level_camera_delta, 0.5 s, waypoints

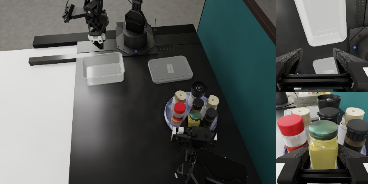R 208 734 405, 15 15 98, 99 0 -15, 40. L -147 594 687, 0 100 1, 4 0 100, 58. Camera 815, 0 81 59, 100 0 0

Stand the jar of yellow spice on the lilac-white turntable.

R504503501503501499460 L500500500500500500501
